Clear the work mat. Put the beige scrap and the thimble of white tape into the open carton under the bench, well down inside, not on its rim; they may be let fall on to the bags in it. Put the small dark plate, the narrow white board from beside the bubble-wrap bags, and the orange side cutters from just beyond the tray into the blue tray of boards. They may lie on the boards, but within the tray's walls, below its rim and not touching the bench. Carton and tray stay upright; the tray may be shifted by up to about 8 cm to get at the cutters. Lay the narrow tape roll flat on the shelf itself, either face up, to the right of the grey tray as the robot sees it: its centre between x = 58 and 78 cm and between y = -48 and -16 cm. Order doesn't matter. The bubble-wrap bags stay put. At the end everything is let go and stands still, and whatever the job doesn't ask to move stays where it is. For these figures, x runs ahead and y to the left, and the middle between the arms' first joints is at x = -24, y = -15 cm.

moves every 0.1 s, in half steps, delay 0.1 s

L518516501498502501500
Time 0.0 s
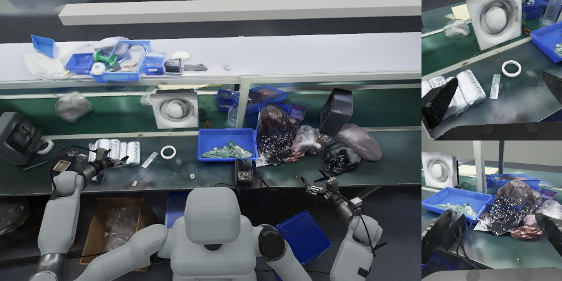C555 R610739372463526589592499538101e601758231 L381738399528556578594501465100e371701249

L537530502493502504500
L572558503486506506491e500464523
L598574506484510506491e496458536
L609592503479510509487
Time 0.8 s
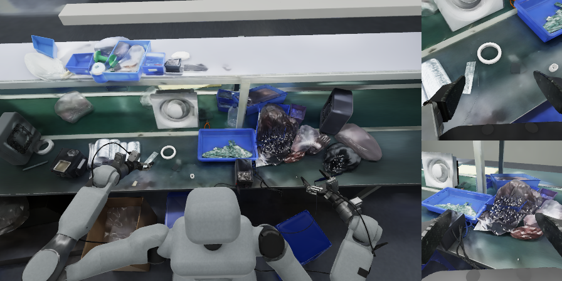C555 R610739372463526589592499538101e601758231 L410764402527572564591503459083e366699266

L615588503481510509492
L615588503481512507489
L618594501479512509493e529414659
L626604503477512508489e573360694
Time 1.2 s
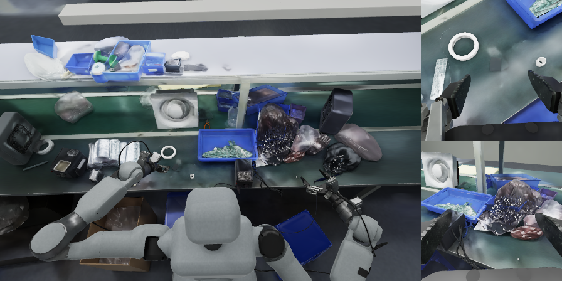C555 R610739372463526589592499538101e601758231 L430779403525581553589503454071e363698289

L639616501474514512493e608356725
L636620496472514513490e624406721
L615604496476514512493
L578570505485508508493
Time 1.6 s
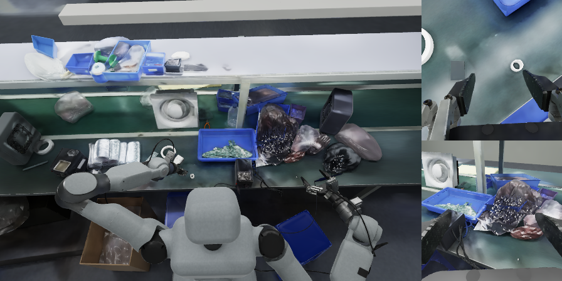C555 R610739372463526589592499538101e601758231 L454799404522590538585501448060e380677324

L557548505490506506500
L528524505e541494540
L510508503e519492514
hold
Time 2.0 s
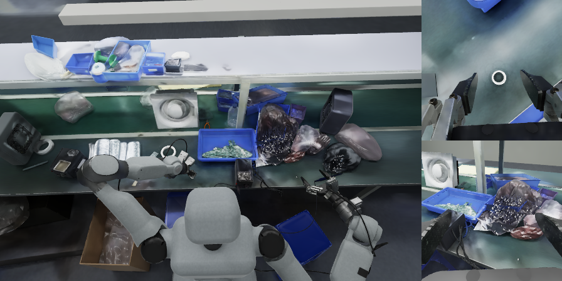C555 R610739372463526589592499538101e601758231 L464807404521593531583500444055e392676340

hold
hold
L500516500
L500532500
L497542495
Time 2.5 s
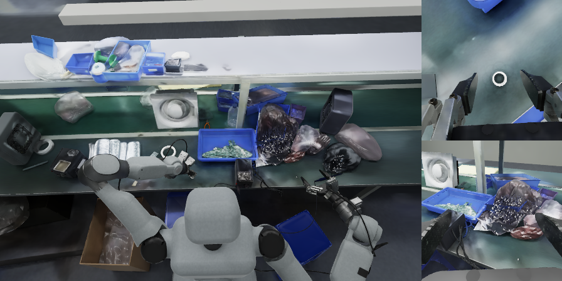C555 R610739372463526589592499538101e601758231 L464809405521592532583500445055e393676341

L497542495500498500500
L499534498
L499528496
L500514500500500500460
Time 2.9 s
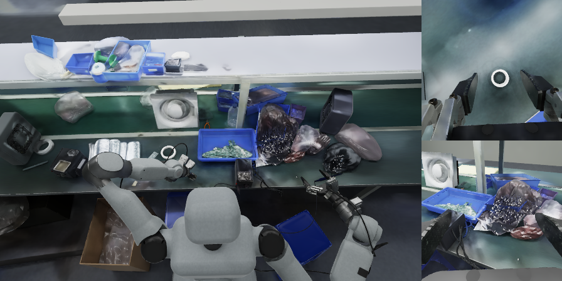C555 R610739372463526589592499538101e601758231 L464815404521592532584500445055e393680345

L498508499500500500460
L498504499500500500469
L498504499500500500488
L498502499499500502490
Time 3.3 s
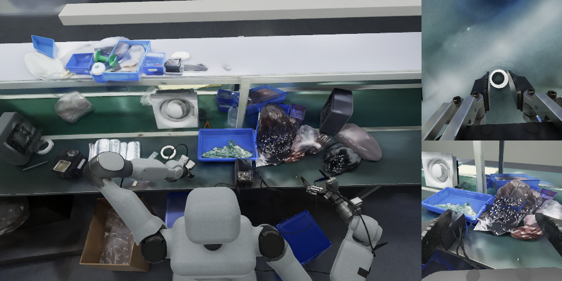C555 R610739372463526589592499538101e601758231 L464817404521592532584500445023e393681346

L498502499499500502490
L498502499500500500490
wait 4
L496476499
L496448499
L457436497500494500490
L419440494501488498490
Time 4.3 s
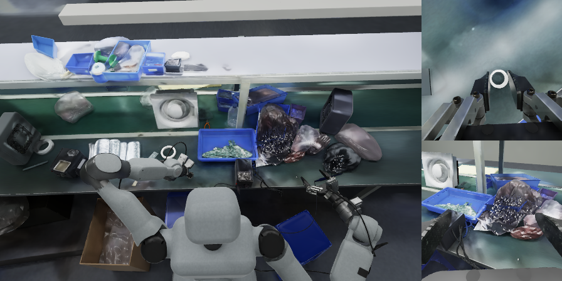C555 R610739372463526589592499538101e601758231 L461811404520593532584500446023e391678341

L387466490500480500490
L380486486502480501490e457484414
L374496482500480500490e467484416
L370496483500478500490
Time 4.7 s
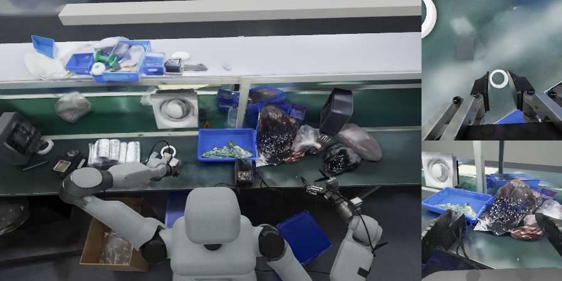C555 R610739372463526589592499538101e601758231 L439806401516593534590500457023e381676324

L369496485500478500490
L371496485500478500490e486490430
L370494489500478500490e501478444
L364494488499478502490
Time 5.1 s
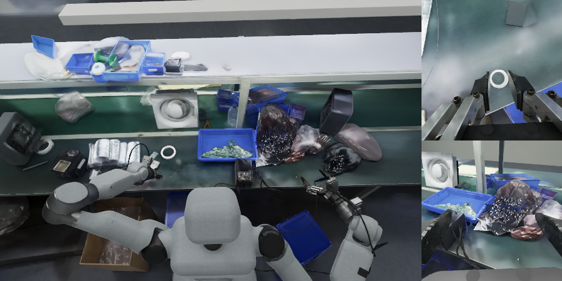C555 R610739372463526589592499538101e601758231 L413807397511593535596499470023e375675309

L363494485502478501490
L368496482502478501490
L372496467500476500490e515476469
L378496454500476500490e521468470
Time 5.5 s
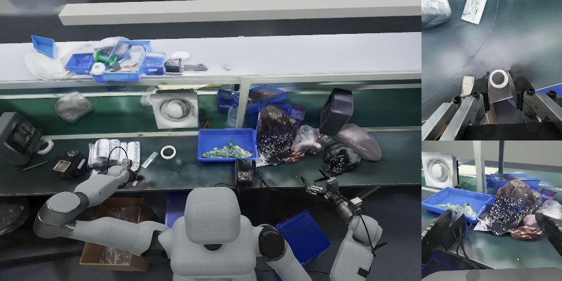C555 R610739372463526589592499538101e601758231 L387807393506593536599499485023e375673299

L390498426499474502490
L407498408499474502490
L433500390500476500490
L447502384500478500490
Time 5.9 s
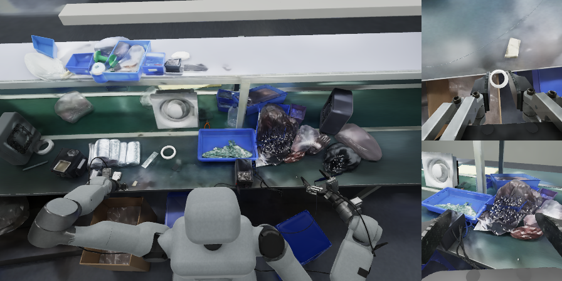C555 R610739372463526589592499538101e601758231 L366807377499593536600501502023e379667291

L458526381498476499490
L461544386498472499490
L468576404499482498490
L473598424499492498490e450556494
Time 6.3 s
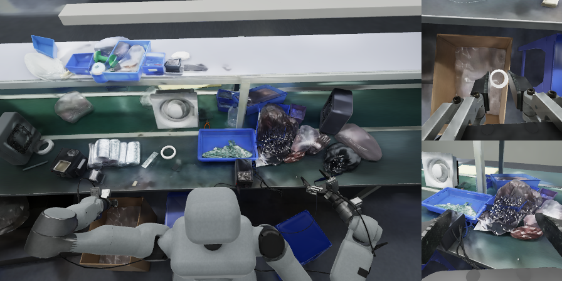C555 R610739372463526589592499538101e601758231 L356813355492593535598501519023e381666285

L478618444e433582502
L480622466
L485624479
L484628483500496500490
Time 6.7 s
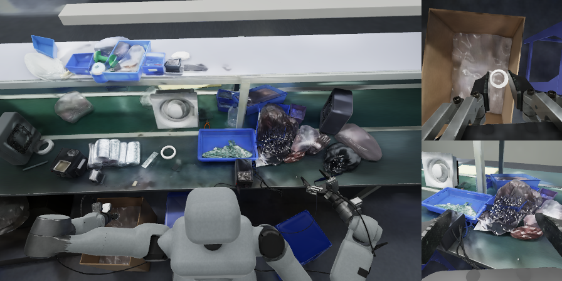C555 R610739372463526589592499538101e601758231 L352837345492594534598500521023e369682286

L485628488
L485628488
L482624491
L482622491500496500490
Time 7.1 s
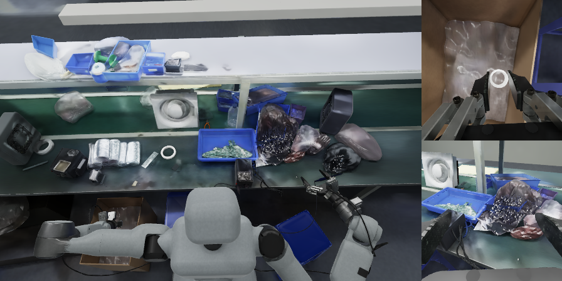C555 R610739372463526589592499538101e601758231 L350863342492594534598500522023e360705288

L483594495
L487568496
L489530503501500502527
L497508503502500501527
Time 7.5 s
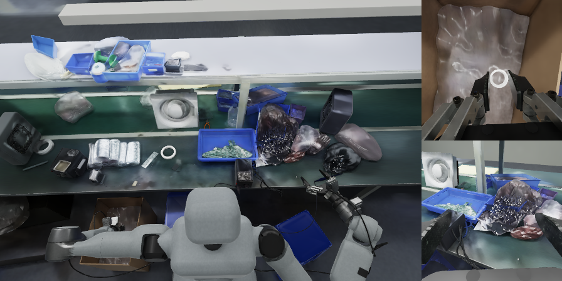C555 R610739372463526589592499538101e601758231 L347880340492594533597500524025e357722287

L498498506502500501521
L499498504500500500506
L501498504
L500498506
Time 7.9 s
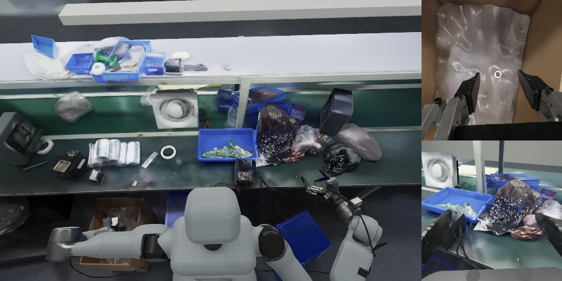C555 R610739372463526589592499538101e601758231 L347881340492594534597500524049e357723287

L500498506
L501498504
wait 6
L502476507500502500500
L507452512500504500500
L514412525502510501500
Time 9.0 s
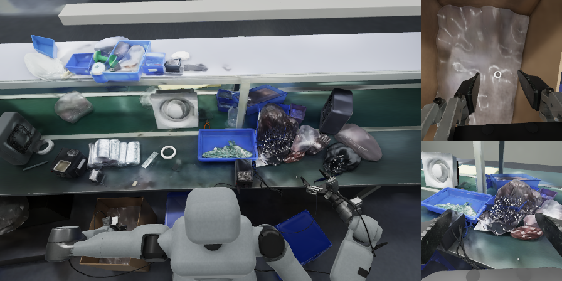C555 R610739372463526589592499538101e601758231 L347878341492594533597501523049e358719287

L524388527501514498500
L526372532501514498500
L528370535501514498500
L530370535501514498500
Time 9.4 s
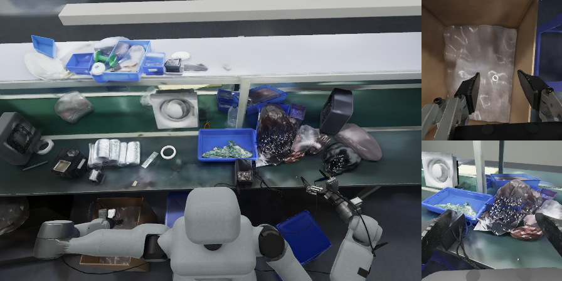C555 R610739372463526589592499538101e601758231 L350855346495594534599501514049e362699287

L526370534502514501500
L529372537502516501500
L532374542501516498500e552418469
L535382560501516498500e546438469
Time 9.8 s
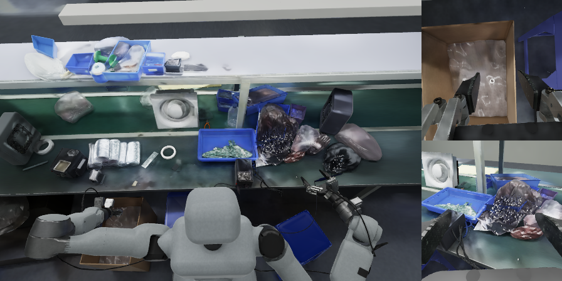C555 R610739372463526589592499538101e601758231 L355829352498594534600500503049e371679285

L539386575504518501500
L550414597504526501496
L557440611502534499500
L558480620502536499500
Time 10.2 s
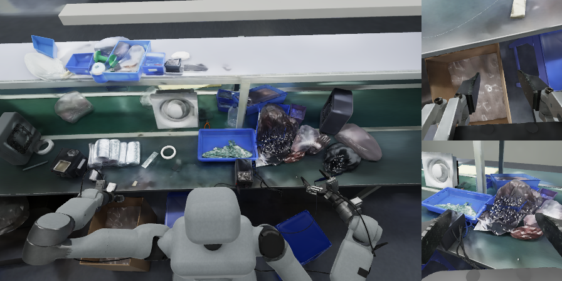C555 R610739372463526589592499538101e601758231 L364810368504594534599500487047e376672283

L555506623502534501500
L548522596501526498500
L534520574502518499500
L515514537500508500500e494514538
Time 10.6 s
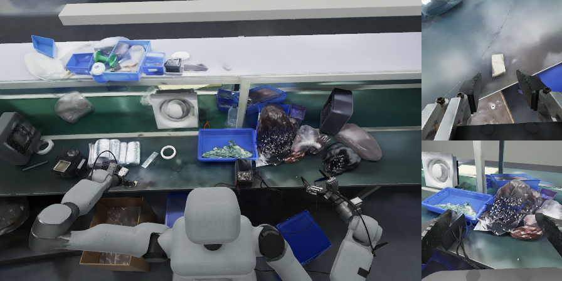C555 R610739372463526589592499538101e601758231 L374810389511594533594501466045e369681292

L507506512e504494524
hold
hold
hold
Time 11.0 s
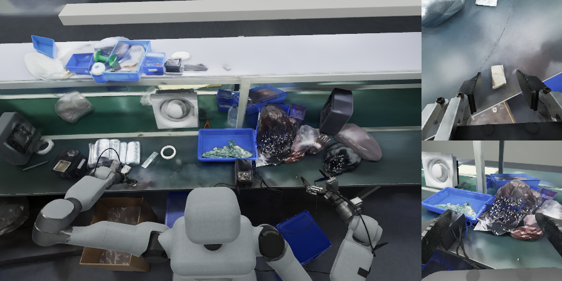C555 R610739372463526589592499538101e601758231 L376811392512594533593501464045e368683296

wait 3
L498506499500496500500
L499512498501494498500
L501516496501494498500
L501518496498492499500e509488521
L503516497498492499500e512484526
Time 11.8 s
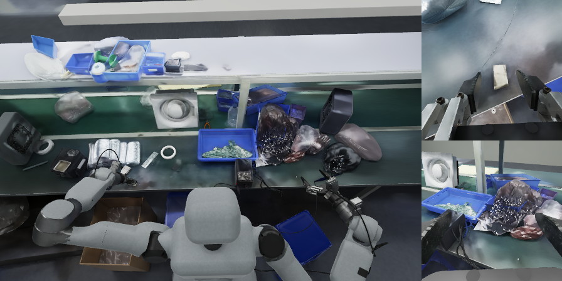C555 R610739372463526589592499538101e601758231 L375813392511593534595500469045e368684296

L500516494498494501500
L502518494
L503516497500496500500
L503516497e503498513
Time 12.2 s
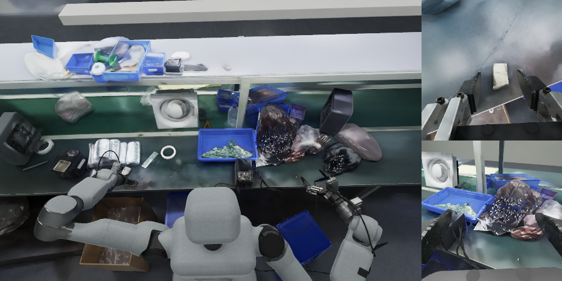C555 R610739372463526589592499538101e601758231 L375816392509594533596500473045e369682299

L505512497e506494516
L501512496
L500510500
L500508500
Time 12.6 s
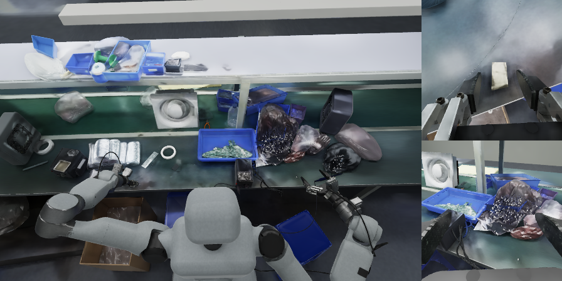C555 R610739372463526589592499538101e601758231 L375818391509594533596500474045e369682301

L500508500
L500508500
L501510498
L501512496e501500511
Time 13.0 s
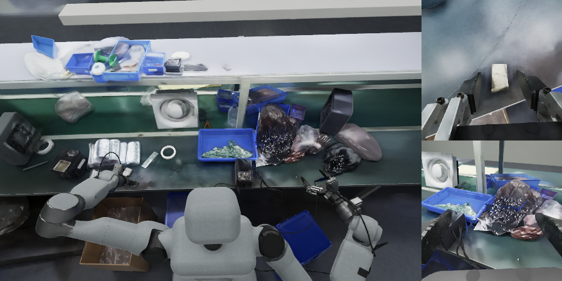C555 R610739372463526589592499538101e601758231 L375819392509594534596500474045e369683302

L500500500
L500500500500500500500
hold
hold
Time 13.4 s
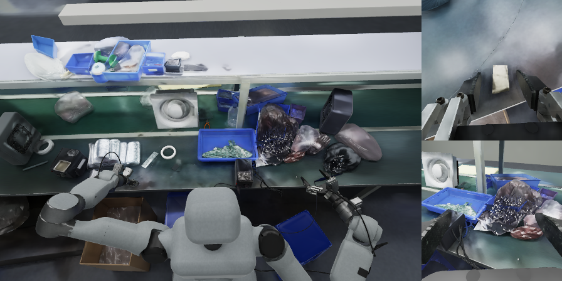C555 R610739372463526589592499538101e601758231 L375819393509593534596500473045e369683302

L500500500500500500463
L500500500500500500463
L500500500500500500474
L500500500500500500490
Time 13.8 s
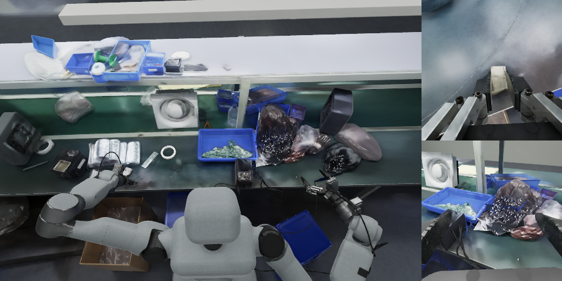C555 R610739372463526589592499538101e601758231 L375819393509593535596500473019e369683302

L500500500500500500490
L500502500500500500490
L500502500
L500500500
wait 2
L499476498
L497450495
L471440469499490502490
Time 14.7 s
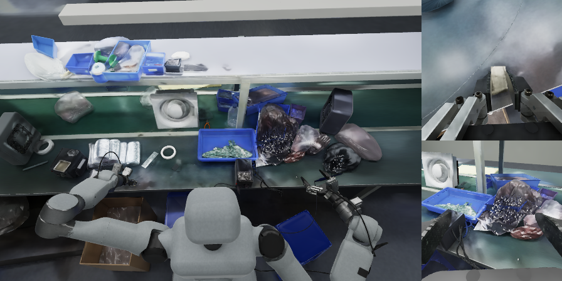C555 R610739372463526589592499538101e601758231 L375816392509593534596500473019e370681300

L446446440498478501490
L428470414498470499490
L420488405500468500490
L417506396498466499490
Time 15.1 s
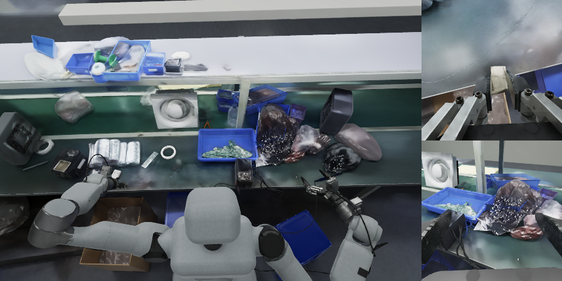C555 R610739372463526589592499538101e601758231 L364807380503594535599501489019e376671292

L417510401500464500490
L422534408500462500490
L427554411498464499490
L442584426498478499490
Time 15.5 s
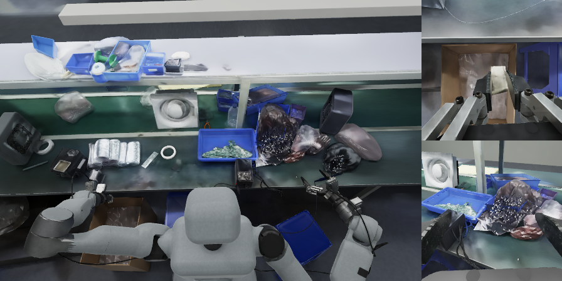C555 R610739372463526589592499538101e601758231 L348812361495594535599501514019e378670286

L447600442500490500490
L464616457
L470620467
L479624478e448604502
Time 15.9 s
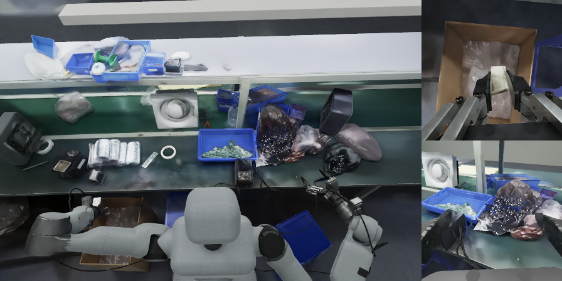C555 R610739372463526589592499538101e601758231 L339832352493594535598500521019e369682287

L482624483e453610497
L484624489500496500490
L482622491
L483620487
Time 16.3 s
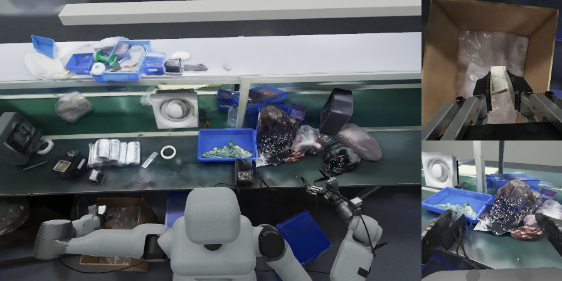C555 R610739372463526589592499538101e601758231 L336858349493594534598500522019e360704287

L480616488500496500490
L481590493
L485564494
L488530499499500502531
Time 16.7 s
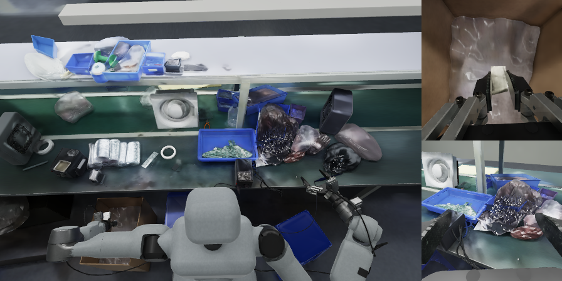C555 R610739372463526589592499538101e601758231 L334879347492594534597500523019e357724287

L494510500499500502531
L497498503502500501525
L498498501502500501508
hold
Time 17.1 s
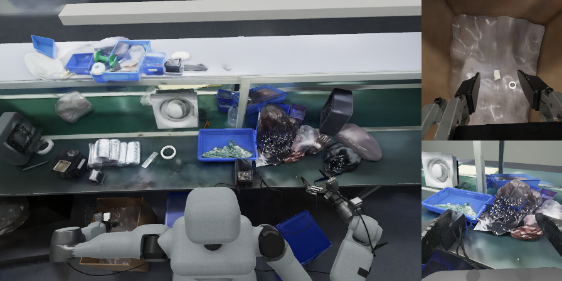C555 R610739372463526589592499538101e601758231 L333881347492594534597500523049e357727287

hold
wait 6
L507478504500502500500
L517456507498506499500
L533418515500512500500
